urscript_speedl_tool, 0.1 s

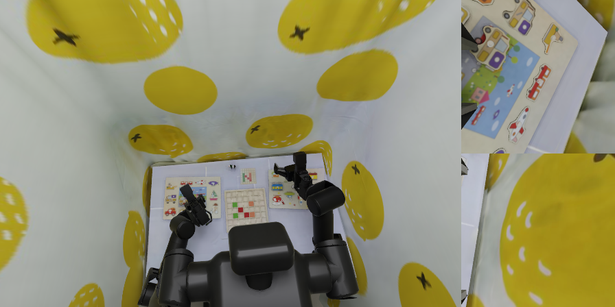R 242 1029 422, -21 58 79, 97 3 23, 107. L -212 1192 273, -28 84 46, 85 -1 53, 59. Camera 1249, -2 91 41, 100 2 0

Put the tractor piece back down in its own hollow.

speedl(in_tool([0.000, 0.000, 0.000, 0.00, 0.00, 0.00]), a=5) # right
rq_move(0) # right
speedl(in_tool([0.087, -0.115, 0.059, 0.17, 0.13, -0.25]), a=5) # left
rq_move(112) # left
